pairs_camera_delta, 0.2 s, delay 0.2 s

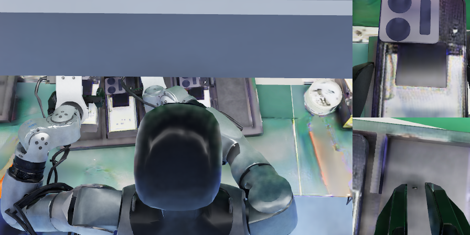R -57 -72 1106, -10 -23 97, 98 -18 6, 14. L -207 -59 960, 1 -47 88, 100 2 0, 77. Camera 1044, 0 -34 -94

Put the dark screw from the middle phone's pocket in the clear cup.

R: position x=+0 y=+2 z=+5 rotation rx=+0.0 ry=+0.2 rz=-0.4 grip=+1 | L: position x=+0 y=+0 z=+0 rotation rx=+0.1 ry=+0.0 rz=+0.0 grip=-10
